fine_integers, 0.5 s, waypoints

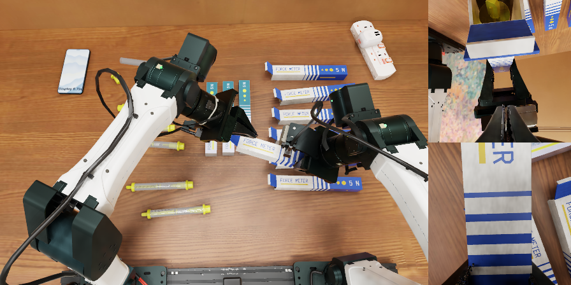R 249 -165 149, 11 33 -94, 95 -32 0, 32. L 288 -46 231, -22 -78 -58, 94 -34 9, 3. Camera 68 26 801, 34 0 -94, -3 -100 -1
24918,-16523,14904,-23667,-16900,-4235,3186,28785,-4592,23083,19693,13126,-9247,287

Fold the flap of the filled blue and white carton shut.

24887,-16539,14968,-23666,-16859,-4184,2988,29219,-4011,21384,19964,13521,-8810,156
